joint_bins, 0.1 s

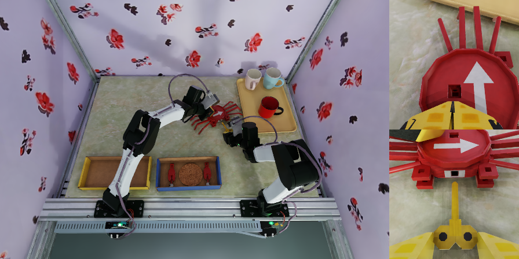R joints 14 91 25 30 -10 -7, 352 -183 38, 73 36 -57, 44 -90 0, 37. L joints -35 136 103 -10 21 20, 470 -98 54, 35 -69 -63, -89 -45 -1, 0. Camera -174 2 949, 51 -1 -86, -1 -100 1

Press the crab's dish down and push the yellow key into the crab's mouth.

128 131 129 130 128 128 71 128 128 128 128 128 128 0
